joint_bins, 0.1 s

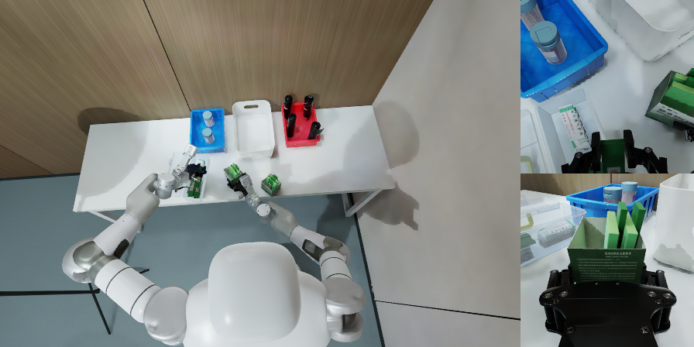R joints 39 8 -72 -54 45 -10 -16, 573 91 52, 82 52 -25, 53 -85 0, 66. L joints -81 55 98 -84 -86 26 -1, 589 238 161, 61 -35 -71, -49 -87 1, 24. Camera 64 -21 1286, 39 -1 -92, -5 -100 -1

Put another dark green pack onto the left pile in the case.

128 128 128 128 128 128 128 223 127 122 127 134 117 140 140 76
